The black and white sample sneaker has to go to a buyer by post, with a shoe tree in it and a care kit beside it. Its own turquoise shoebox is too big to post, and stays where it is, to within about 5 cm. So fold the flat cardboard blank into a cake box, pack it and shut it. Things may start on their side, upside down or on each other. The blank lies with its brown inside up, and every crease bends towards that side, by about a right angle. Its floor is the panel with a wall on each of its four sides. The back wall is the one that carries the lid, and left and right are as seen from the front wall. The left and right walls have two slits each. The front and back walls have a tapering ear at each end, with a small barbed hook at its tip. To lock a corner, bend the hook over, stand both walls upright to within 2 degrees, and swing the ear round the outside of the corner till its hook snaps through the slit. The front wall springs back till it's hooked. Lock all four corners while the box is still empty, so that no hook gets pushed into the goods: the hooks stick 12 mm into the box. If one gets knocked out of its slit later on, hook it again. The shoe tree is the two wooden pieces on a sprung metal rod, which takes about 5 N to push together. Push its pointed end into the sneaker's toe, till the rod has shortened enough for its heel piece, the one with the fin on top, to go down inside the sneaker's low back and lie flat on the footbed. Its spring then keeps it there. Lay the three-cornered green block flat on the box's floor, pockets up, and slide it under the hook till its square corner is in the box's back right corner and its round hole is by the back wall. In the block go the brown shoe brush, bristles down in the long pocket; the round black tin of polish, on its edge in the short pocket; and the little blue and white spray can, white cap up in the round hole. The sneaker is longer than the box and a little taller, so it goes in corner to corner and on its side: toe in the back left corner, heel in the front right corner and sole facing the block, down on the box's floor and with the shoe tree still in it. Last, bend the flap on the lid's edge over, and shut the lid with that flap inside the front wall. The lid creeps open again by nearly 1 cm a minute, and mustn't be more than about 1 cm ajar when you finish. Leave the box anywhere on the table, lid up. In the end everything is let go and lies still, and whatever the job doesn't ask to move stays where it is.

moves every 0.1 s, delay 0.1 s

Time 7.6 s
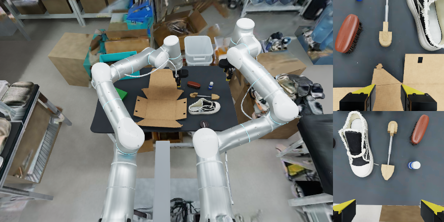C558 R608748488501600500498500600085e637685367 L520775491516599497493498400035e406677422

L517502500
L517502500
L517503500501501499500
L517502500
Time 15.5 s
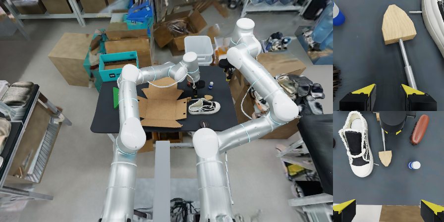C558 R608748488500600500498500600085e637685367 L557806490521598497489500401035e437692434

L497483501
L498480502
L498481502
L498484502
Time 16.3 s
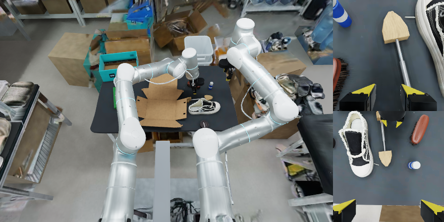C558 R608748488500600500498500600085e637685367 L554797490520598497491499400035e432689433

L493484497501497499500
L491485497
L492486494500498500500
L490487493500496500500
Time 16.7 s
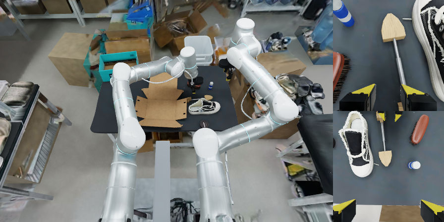C558 R608748488500600500498500600085e637685367 L551792488520598498495499400035e428686431

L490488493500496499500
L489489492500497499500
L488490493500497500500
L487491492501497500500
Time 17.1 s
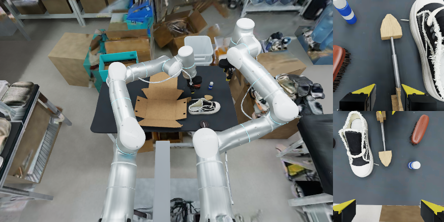C558 R608748488500600500498500600085e637685367 L548788485521598499500499400035e423684430

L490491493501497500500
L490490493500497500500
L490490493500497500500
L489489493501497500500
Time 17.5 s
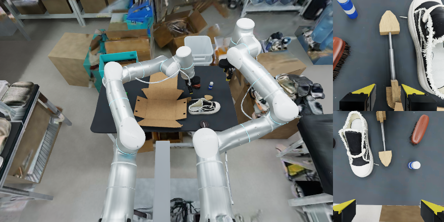C558 R608748488500600500498500600085e637685367 L544785482520598500505499400035e418682428

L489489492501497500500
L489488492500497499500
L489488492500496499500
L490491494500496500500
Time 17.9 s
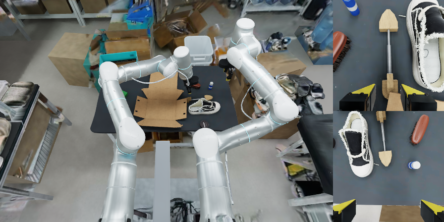C558 R608748488500600500498500600085e637685367 L540783480520598501509499400035e414680426

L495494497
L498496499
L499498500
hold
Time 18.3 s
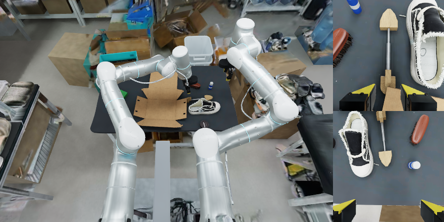C558 R608748488500600500498500600085e637685367 L538780478521598502513499401035e411678425

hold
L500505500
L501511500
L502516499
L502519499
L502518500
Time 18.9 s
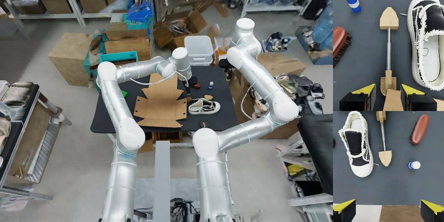C558 R608748488500600500498500600085e637685367 L538783478521598502513500401035e411679425

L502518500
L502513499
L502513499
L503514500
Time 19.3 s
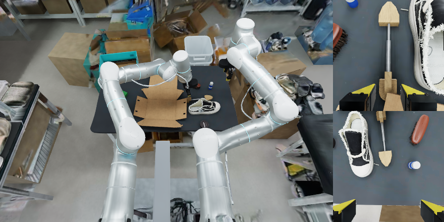C558 R608748488500600500498500600085e637685367 L539789478521598502513499401035e414680426

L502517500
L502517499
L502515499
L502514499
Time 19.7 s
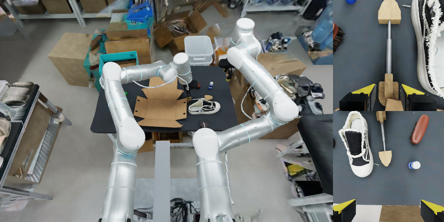C558 R608748488500600500498500600085e637685367 L540794479521598502513500401035e416681427

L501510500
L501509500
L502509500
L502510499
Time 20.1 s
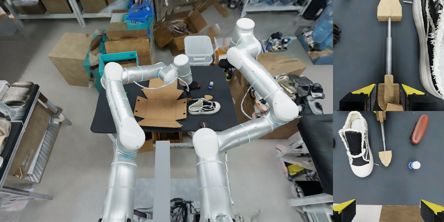C558 R608748488500600500498500600085e637685367 L541797479521598502513500401035e417682428

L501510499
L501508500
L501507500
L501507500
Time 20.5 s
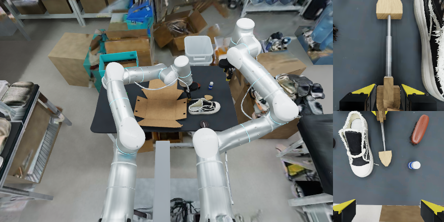C558 R608748488500600500498500600085e637685367 L541800479521598502513500401035e419683428

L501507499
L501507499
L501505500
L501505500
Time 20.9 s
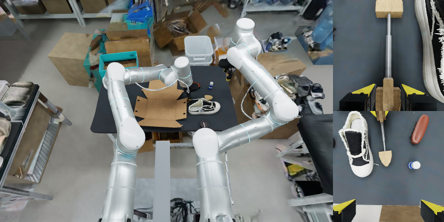C558 R608748488500600500498500600085e637685367 L542802479521598502513500401035e419684429

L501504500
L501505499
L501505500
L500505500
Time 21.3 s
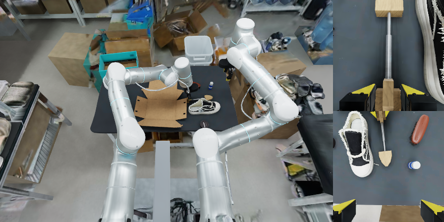C558 R608748488500600500498500600085e637685367 L542803479521598502513500401035e420684429

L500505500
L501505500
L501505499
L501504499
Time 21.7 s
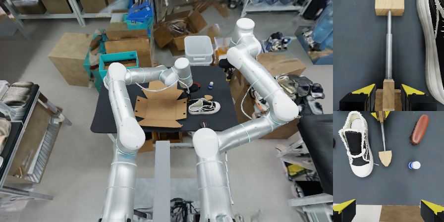C558 R608748488500600500498500600085e637685367 L542804479521598502513500401035e421684429

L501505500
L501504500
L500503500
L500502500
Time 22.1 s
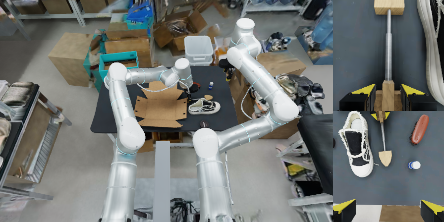C558 R608748488500600500498500600085e637685367 L543805479521598502513500401035e421685429

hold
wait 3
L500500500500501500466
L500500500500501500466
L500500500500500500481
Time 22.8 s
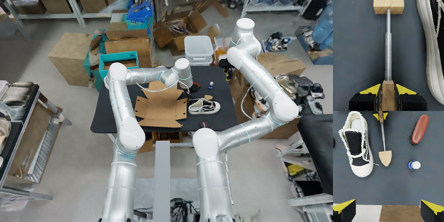C558 R608748488500600500498500600085e637685367 L543806479521598502512499401017e422685429

L500500500500500500487
L500500500500500500487
L500500500500500500487
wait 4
R501506497500500501460 L500496500
R501511494500499501460 L500491499
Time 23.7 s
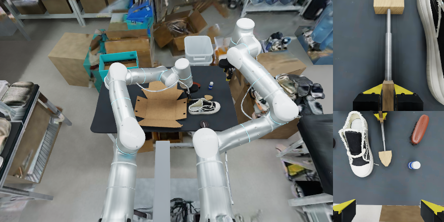C558 R608748488500600500498500600078e637686366 L543806479520598502512499401014e421685429

R502514491500499501465 L500487500
R501515490500499501484 L501484501
R501514490500499501494 L502483502
R501514490 L502482501
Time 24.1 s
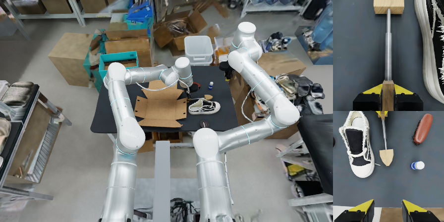C558 R609753485498600501498499600037e639689363 L542803478520598501512499401014e420684429

R500514491499499501500 L502483501
R500514491 L501482501
R501514491500499501500 L499481500
R501514491500498501500 L499480499
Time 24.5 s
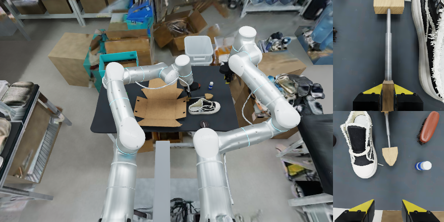C558 R609758482497600500497500600037e640693360 L542798478520598501512499401014e418683428

R501514490 L499479499501500500490
R500514491499499501500 L499480499
R500514491 L501479500
R501514491500499501500 L499480500500500500490
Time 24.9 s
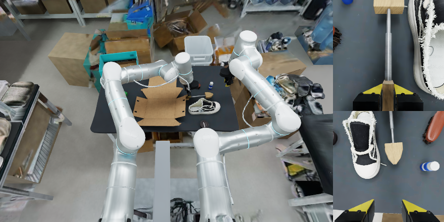C558 R610762479496600500495500600037e641696356 L541792477519598502512499401014e416681427

R500510493 L499485500
R500510493499499501500 L498486498501500501490
R500512493 L494487495
R501514492500499501500 L495484494500500501490
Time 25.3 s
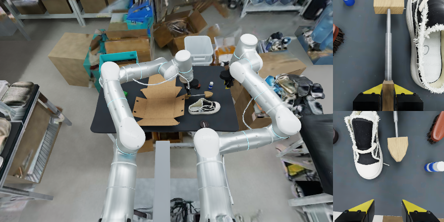C558 R610766477495600500494500600037e642699354 L539787476517599501512499401014e415680426

R501515490 L493484495500500502490
R501514490499499502500 L493484495
R500514490 L494484494501500501490
R500514491 L492485494500500502490
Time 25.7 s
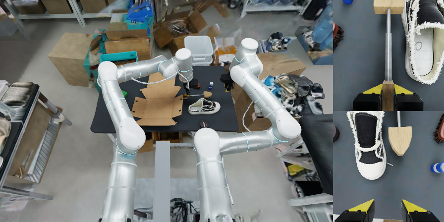C558 R611771473493600499493500600037e643702350 L536783473514599501513499401014e413678425

R500510494 L496488497
R499510494500499501500 L497488497501500502490
R500511493 L493489494500500504490
R501514490500499501500 L494486493500501504490
